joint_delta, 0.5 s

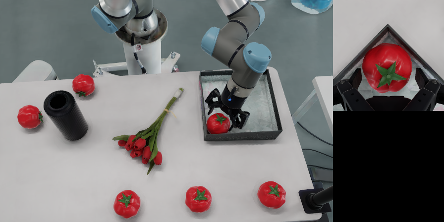R joints 165 -112 -107 -53 75 92, 340 482 54, 25 -9 -96, -32 -95 1, 88. Camera 834 496 973, -44 -19 -88, -41 91 1

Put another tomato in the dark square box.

R503530520451500504500
